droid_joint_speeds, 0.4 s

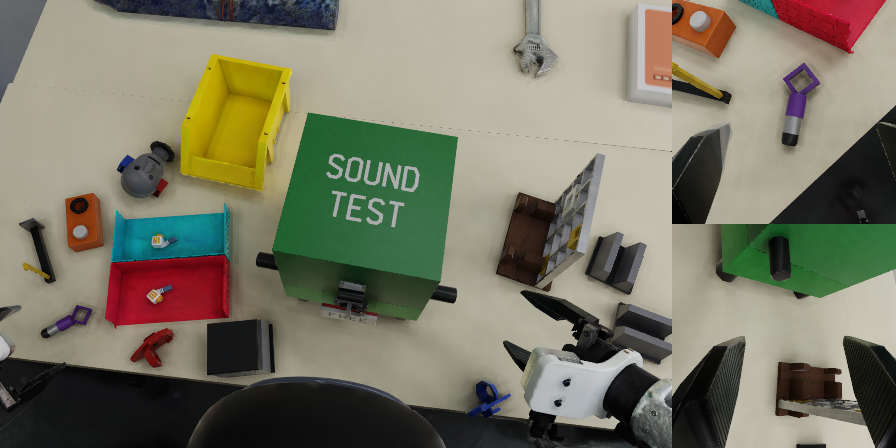R joints 26 -62 -34 -34 15 -6 50, 223 -184 141, 59 59 -55, 75 -15 64, 52. L joints 22 54 38 20 -16 -15 -66, 167 370 50, 65 -33 -68, -64 -72 -26, 82. Camera 81 -3 683, 40 4 -92, 11 -99 0

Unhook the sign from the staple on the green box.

[0.00, 0.28, 0.80, -0.35, -1.21, -0.02, -0.86, 0.38, 0.00, 0.00, 0.00, 0.00, 0.00, 0.00, 0.00, 0.00]
